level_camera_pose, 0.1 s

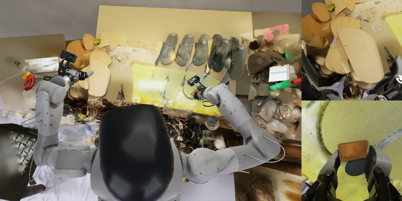R 295 1113 398, -23 91 35, 82 -1 57, 43. L -358 873 455, 26 57 78, 94 4 -34, 126. Camera 1132, 0 95 30, 100 0 0
R574778349477591535582499557043 L411718364526557578594504466126

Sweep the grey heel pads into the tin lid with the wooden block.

R580778344481591537588500547028
